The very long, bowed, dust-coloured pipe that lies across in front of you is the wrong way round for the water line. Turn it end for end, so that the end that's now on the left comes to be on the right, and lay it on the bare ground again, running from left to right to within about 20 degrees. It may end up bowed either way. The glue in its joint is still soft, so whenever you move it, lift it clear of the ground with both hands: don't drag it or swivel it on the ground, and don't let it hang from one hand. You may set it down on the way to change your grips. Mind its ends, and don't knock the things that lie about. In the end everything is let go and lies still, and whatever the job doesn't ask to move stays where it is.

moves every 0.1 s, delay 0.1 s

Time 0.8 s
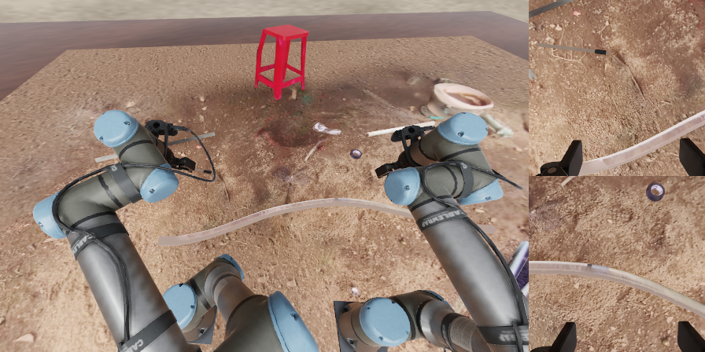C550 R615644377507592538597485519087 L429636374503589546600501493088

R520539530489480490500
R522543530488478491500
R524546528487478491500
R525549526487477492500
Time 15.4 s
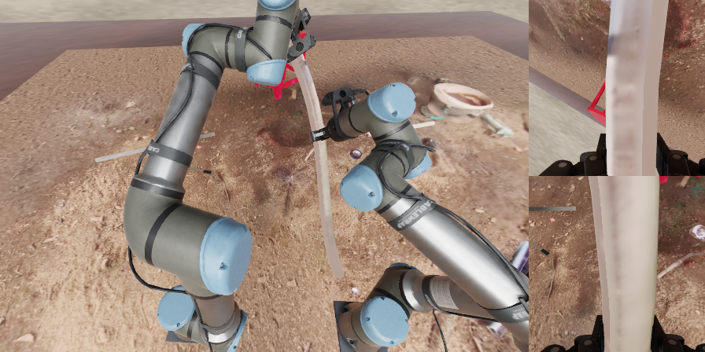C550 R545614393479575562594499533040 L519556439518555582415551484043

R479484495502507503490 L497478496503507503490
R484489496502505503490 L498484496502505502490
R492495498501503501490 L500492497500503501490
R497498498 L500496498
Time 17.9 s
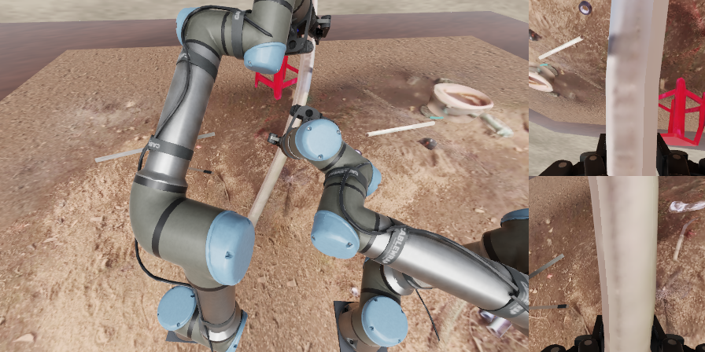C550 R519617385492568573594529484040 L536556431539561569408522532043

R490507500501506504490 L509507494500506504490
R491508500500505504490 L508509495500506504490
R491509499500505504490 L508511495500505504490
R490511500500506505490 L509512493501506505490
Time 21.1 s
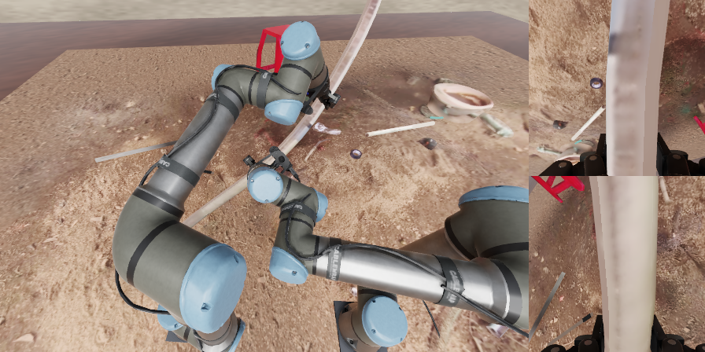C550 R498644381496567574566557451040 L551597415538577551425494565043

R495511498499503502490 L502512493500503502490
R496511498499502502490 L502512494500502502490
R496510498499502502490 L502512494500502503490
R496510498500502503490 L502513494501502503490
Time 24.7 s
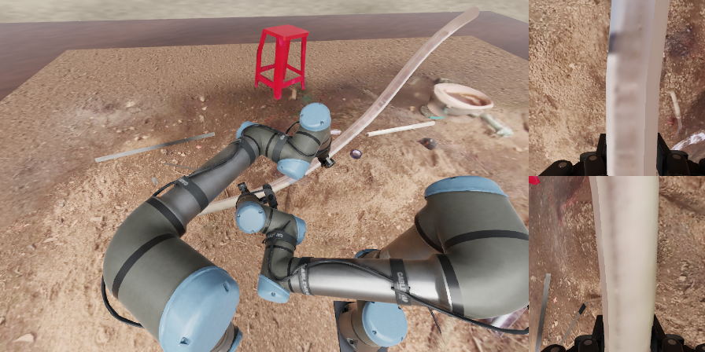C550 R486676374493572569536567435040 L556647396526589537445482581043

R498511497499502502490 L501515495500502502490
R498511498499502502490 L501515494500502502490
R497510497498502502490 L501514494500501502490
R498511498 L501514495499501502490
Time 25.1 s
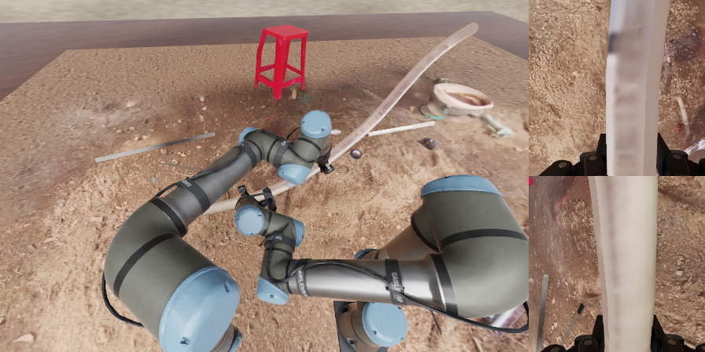C550 R485679373493572569532567433040 L556653394525590536447481583043

R498511497498501502490 L501514495499502502490
R498511498499502502490 L502515495499502502490
R498510497499502502490 L501515494499502502490
R498510498499502502490 L501514495499502502490
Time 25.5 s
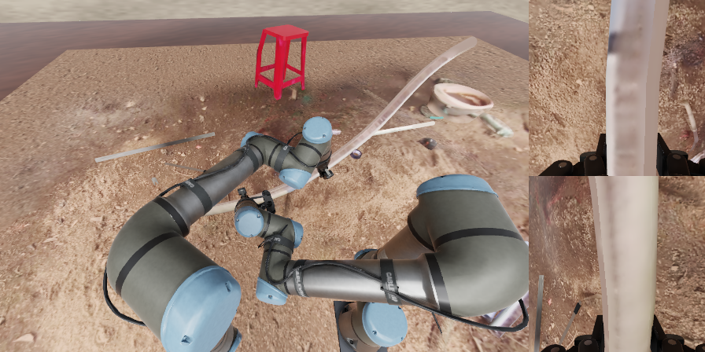C550 R484683372492573568529566431040 L557658392523591534449481584043

R498510498499502502490 L501514494
R498511498498502502490 L501515494499502502490
R499511497498502502490 L501515494
R499511497498502502490 L501514494499502502490
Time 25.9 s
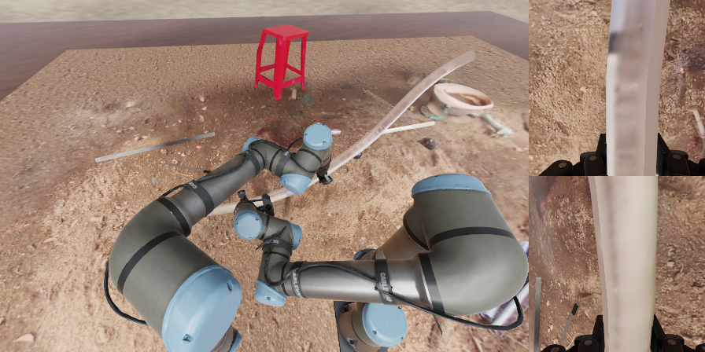C550 R483686371492574567526566429040 L557664390522592532452482586043

R499511498 L501514494499502502490
R498510498499502502490 L501514495499502502490
R498510497 L501515494499502502490
R498510497498502502490 L501516494499502502490
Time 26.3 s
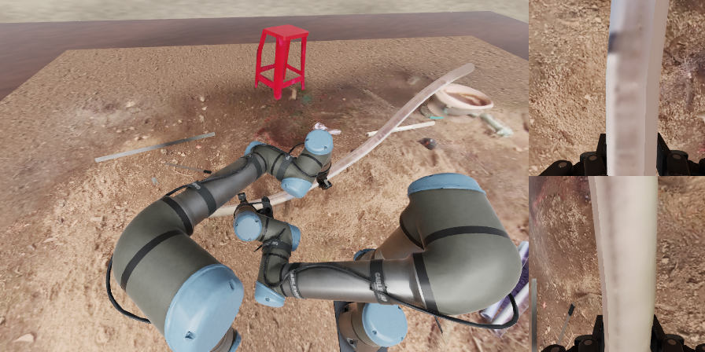C550 R483690370492575566522565428040 L557669387520593530454482587043

R498511498498502502490 L501515494498502502490
R498511498498502502490 L500515495
R498510498498502502490 L500514494499502502490
R499510498 L501515494499502502490
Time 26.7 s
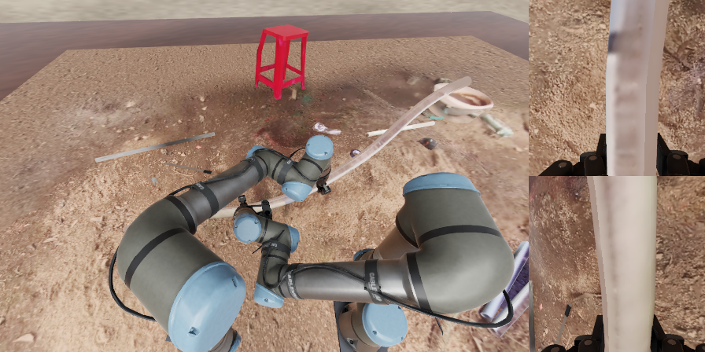C550 R482693369491576564519564426040 L557675385519594528456483588043

R499510498498502502490 L501515494498502502490
R499511498498502502490 L501515494498502502490
R499510498498502502490 L501515493498502502490
R499510498498502501490 L501515493498502502490
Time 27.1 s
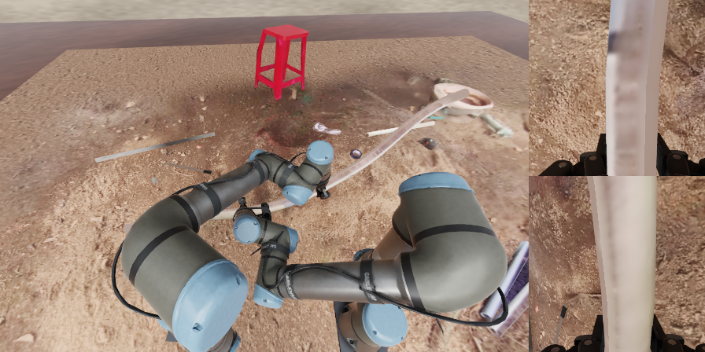C550 R481697368491578562516563424040 L557681383517595525459484590043

R498510497498502501490 L500515494
R498511498498502502490 L500515494498502501490
R498510498498502502490 L500515494498502502490
R499510498498502502490 L501515494498502502490
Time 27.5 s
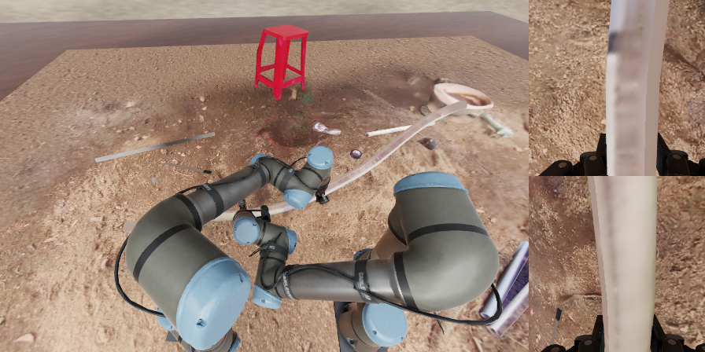C550 R481701367491579561512561422040 L557687381515596522462485591043

R499510498498502502490 L500515494498502502490
R499511498498502502490 L500515494
R499511498497502502490 L500515493498502501490
R499511498497502501490 L500515493498502502490
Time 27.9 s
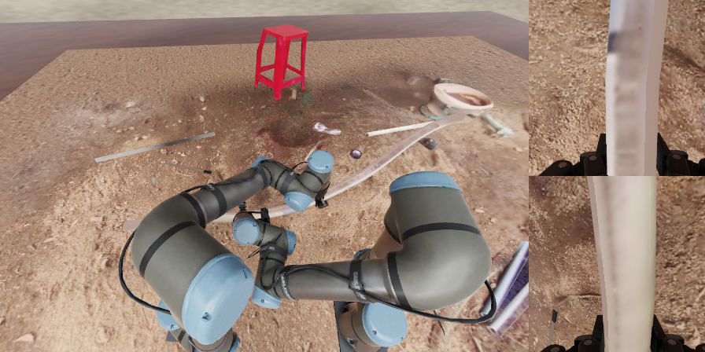C550 R480704367490580559509560420040 L557692379514597519464487592043

R499510499498502501490 L500514494498502502490
R499510499498502501490 L500515494498502502490
R499510498498502502490 L500515494498502502490
R499511498497502502490 L500516494498502502490
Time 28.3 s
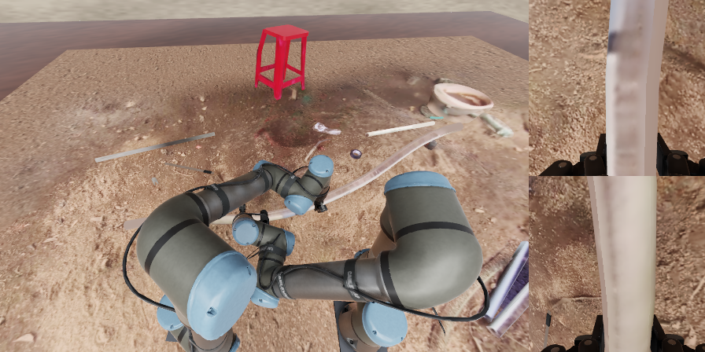C550 R479707366490582557507557418040 L557697376512598516466488593043

R499511498498502502490 L500515493498502502490
R499510498497502502490 L500515494498502501490
R499510499498502502490 L500515494498502501490
R499511499497501501490 L500515494498502501490
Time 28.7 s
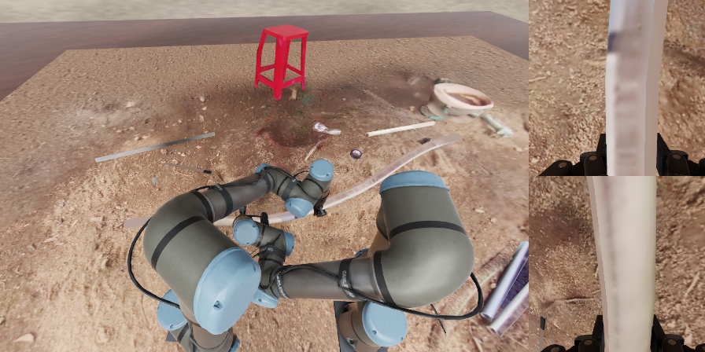C550 R479711365490583554503555416040 L557703374510599513469490595043

R499511499498501501490 L500515495498502502490
R500511498498502501490 L500515494497502502490
R499510498498502502490 L500516494497502502490
R499511498497502502490 L500515494
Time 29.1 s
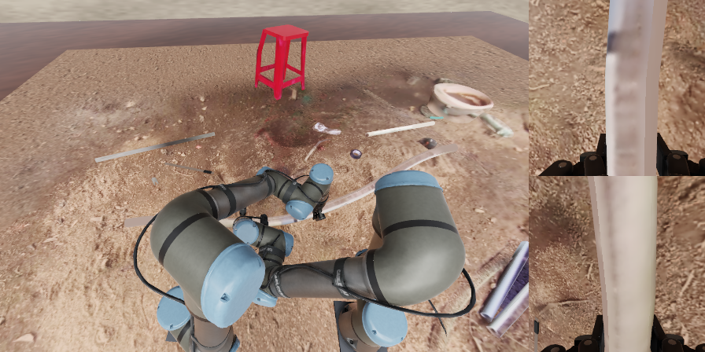C550 R478714364489585552501553415040 L557708372508599510471493596043

R499512498497501502490 L500515494498501501490
R500512499498502501490 L500515494498501501490
R500512499498502501490 L500515494498502501490
R499511499498502501490 L500516494498502502490
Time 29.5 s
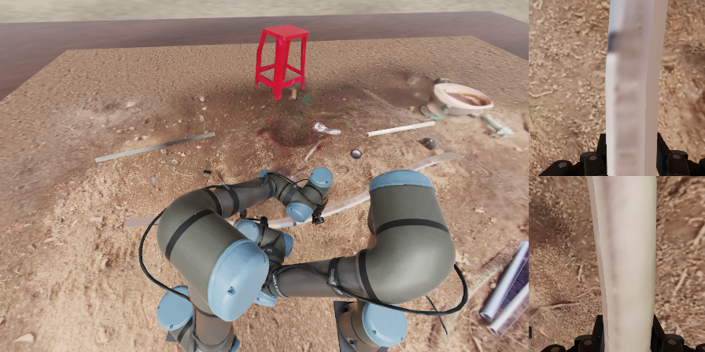C550 R478719364488586550498550413040 L557714370507600507473495596043

R499511499497501502490 L499516495498501502490
R500512498 L499516495498501502490
R500512499498501501490 L500515495498501501490
R500513499498502501490 L500515495498502501490
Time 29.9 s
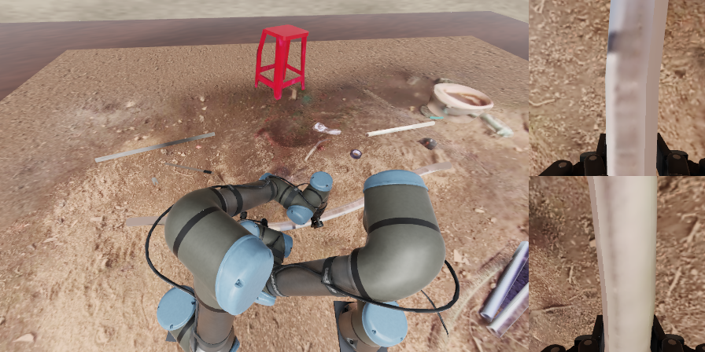C550 R477722363487587547496547412040 L556720368505600504474497597043

R500512499498502501490 L500516495498501501490
R500512499498501501490 L499516496498501501490
R500513499498501501490 L500516496498501501490
R500514499 L500516496
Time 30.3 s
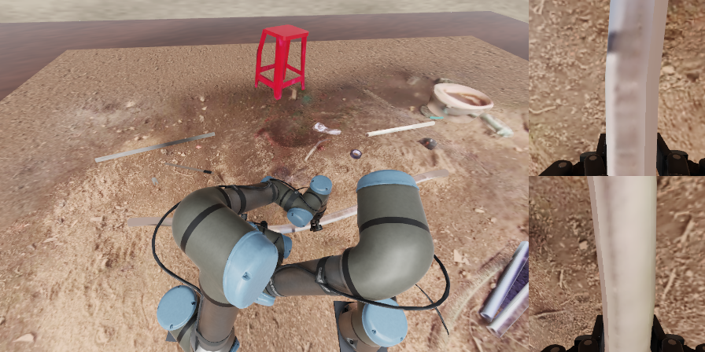C550 R477727362487588546494545411040 L556725367503600501476499597043

R500514499498501501490 L500516496498501501490
R500513499 L500515496
R500508500498501501490 L500509497
R501508500 L500508498500501500490
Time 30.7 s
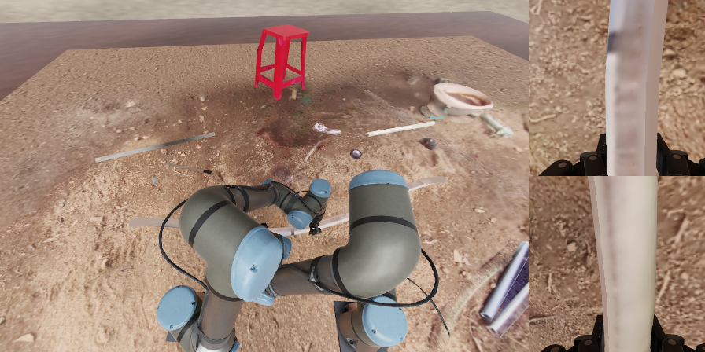C550 R477732362486589544493543410040 L556731365502600499477501597043

R501509500 L500509498
R501511500 L500512498499501501490
R501510500499501500490 L500511499
R501509500 L500510498
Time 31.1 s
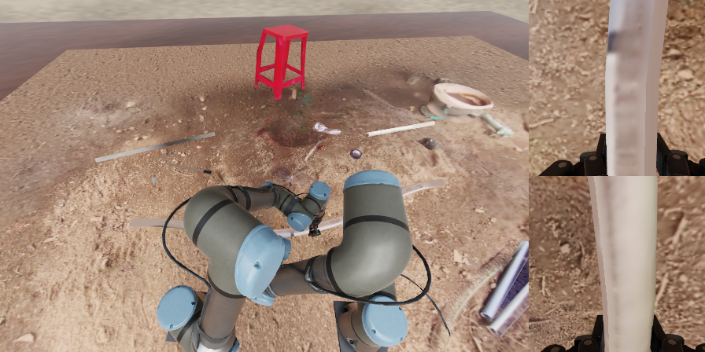C550 R477734362486589543492542410040 L556734365502600498478502597043

R501508500 L500508499
R500507500 L499507499
R500506500 L500507499499500500490
R500506500499500501490 L500507499
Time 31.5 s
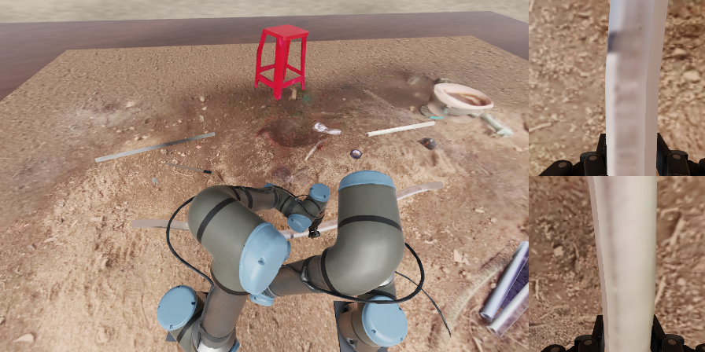C550 R477737362486589543491542410040 L556737364501600498478502598043

R500504500 L500506499
R500503500 L499505499
R500503500 L499505499
R500504500 L499506499
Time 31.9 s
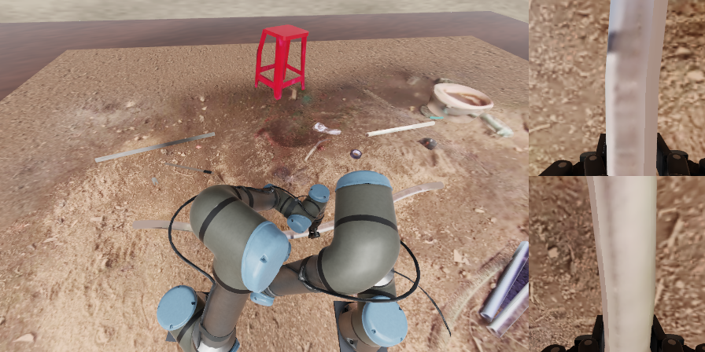C550 R477739362486590542491541409039 L556739364502600497478503598043

R500504500 L499506499
R500503500 L499506499
R500502500 L499505499
R500502500 L499505499
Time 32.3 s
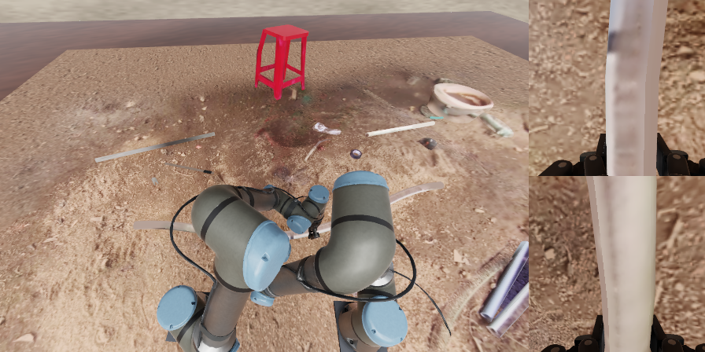C550 R477740362486590542491541409039 L556740364502600497478503598043

R499503500 L498505499
R499503500 L498505499
R500503500 L499505499
R500503500 L499504499
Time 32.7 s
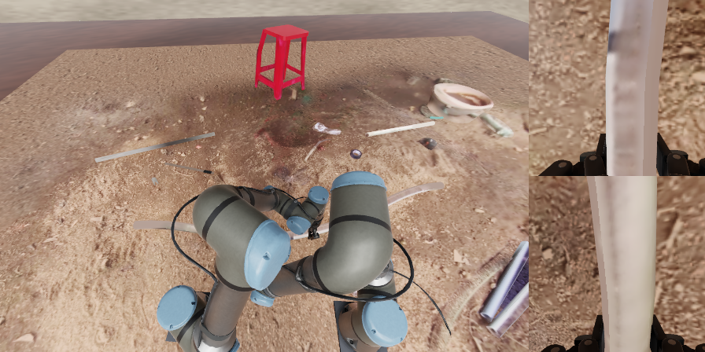C550 R477741361485590542491541409040 L556741364502600497478503598043

R500503500 L499504499
R500503500 L499504499
R500503500 L499504499500501501490
R500503500 L499504499
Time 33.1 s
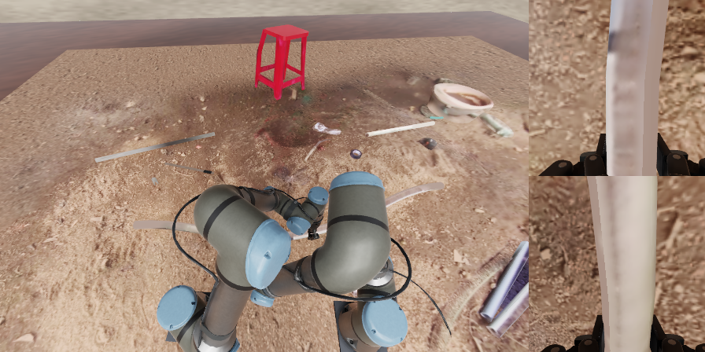C550 R477742362485590542491541409040 L556742364502600497478503598043

R501503500 L499503500
R501502500 L500502500
L500502500
hold
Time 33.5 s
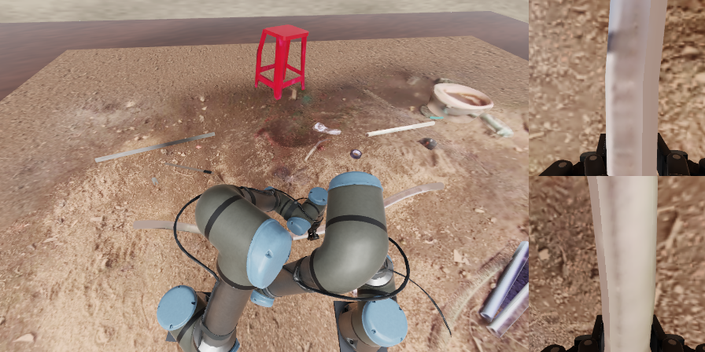C550 R477742361485590542491541409040 L556743364501600497479503598043

hold
hold
R501501500500501500528 L499501500500500500526
R500501500500501500528 L499501500500500500526
R500501500500500500528 L500501500500500500526
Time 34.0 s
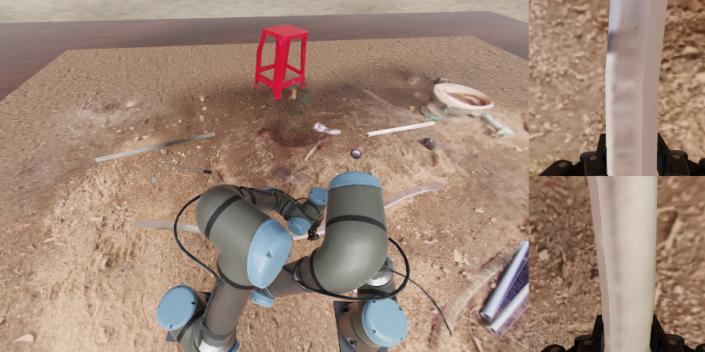C550 R477743361485590542490541409043 L556743364501600497479503598046

R500500500500500500522 L500500500500499500518
R499499500500500500509 L500500500500499500505
hold
hold
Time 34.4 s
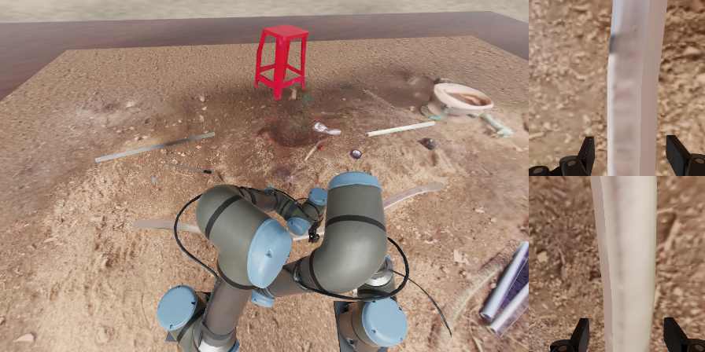C550 R477743361486590542490541409068 L556743364501600497478503598068

hold
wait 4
R500493497 L500492500
R500486494 L500485500
R499475489 L500472501
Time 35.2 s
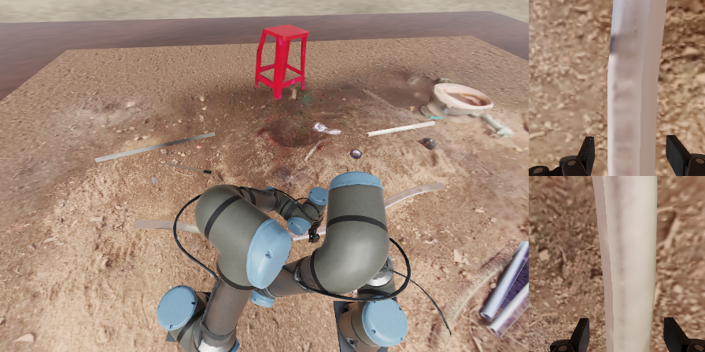C550 R477741361486590542490541409068 L556742364501600497478503598068

R500469486 L500464502
R499462482500500500520 L500456502500500500520
R499459481500500500520 L500454502500501500520
R499460481500500500520 L500455502500501500518
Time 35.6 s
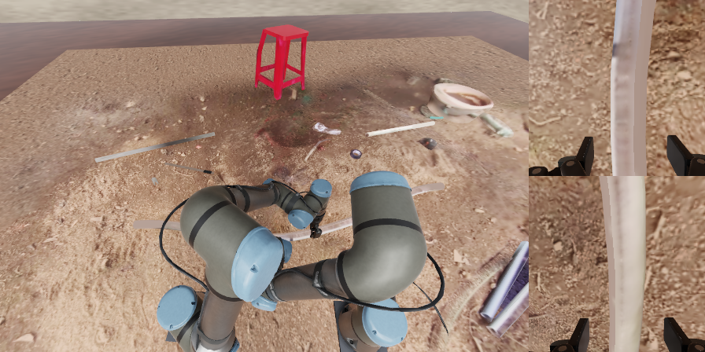C550 R476729356485590542490541409074 L556728364501600497478503598077

R499462483500500500507 L500457502
R499470487 L500467501
R499477490 L500474501
R499489495 L500487501
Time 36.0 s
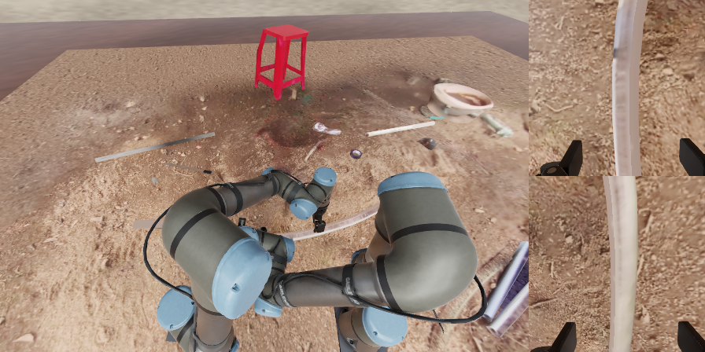C550 R476716350485590542490541409087 L556714364501600497479503598088

R500496498 L500494501
hold
hold
hold
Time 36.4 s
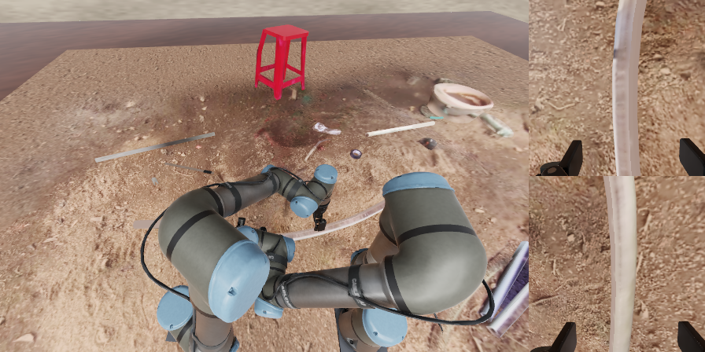C550 R475714349485590542490541409087 L556712364501600497479503598088

hold
hold
hold
hold
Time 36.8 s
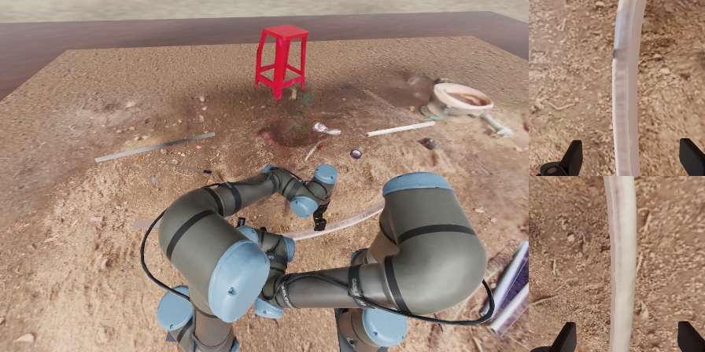C550 R475714349485590542490541409087 L556712365501600497479503598088

hold
hold
hold
hold
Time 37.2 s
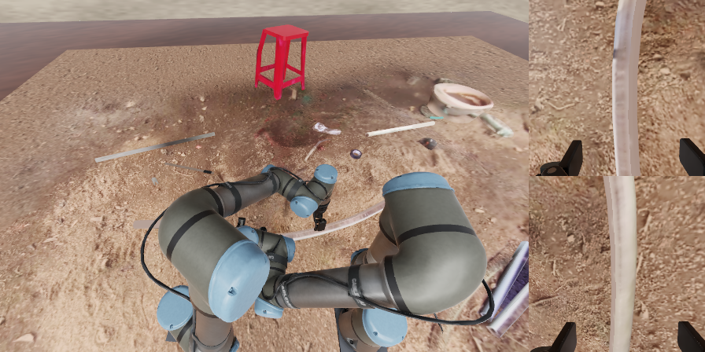C550 R476714349485590542490541409087 L556712365501600497479503598088

hold
hold
hold
hold
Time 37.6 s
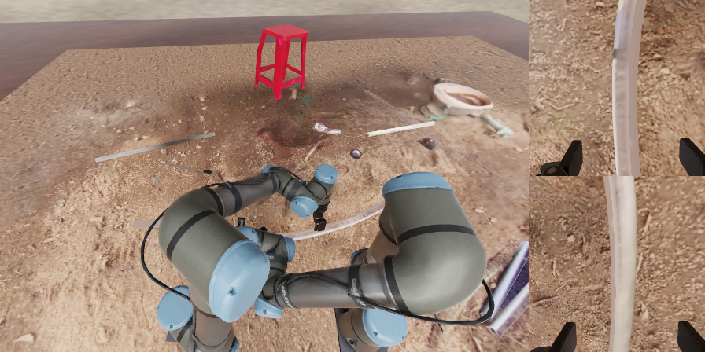C550 R476714349485590542490541409087 L556712365501600497479503598088

done
